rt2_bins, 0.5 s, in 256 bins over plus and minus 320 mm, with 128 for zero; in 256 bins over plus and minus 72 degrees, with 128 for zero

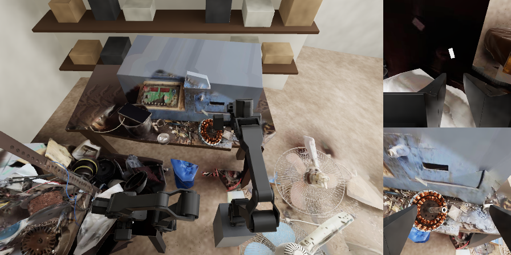R 348 -152 279, 77 0 -64, 0 -100 -1, 86. L 24 329 31, 1 18 -98, -100 3 0, 20. Camera -174 36 981, 57 -1 -82, -6 -100 -3

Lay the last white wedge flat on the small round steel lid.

0 128 128 128 128 128 128 0 129 131 105 128 128 128 196
